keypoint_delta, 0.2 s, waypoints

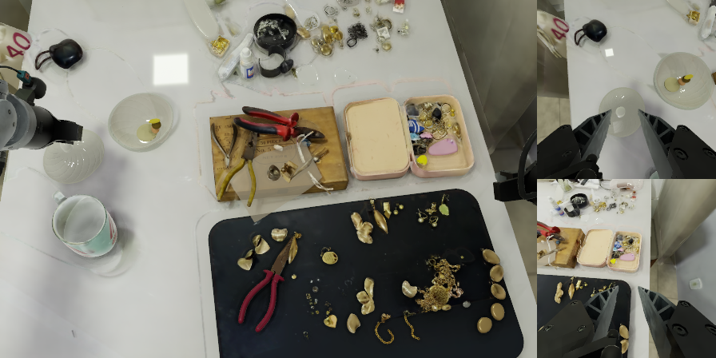R 361 696 338, -12 83 55, 98 1 20, 28. L -358 773 447, 4 91 41, 99 1 -13, 39. Camera 830, 0 90 43, 100 0 0

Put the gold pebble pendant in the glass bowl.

R500500500504500501495500499 L527489485509501491502500503
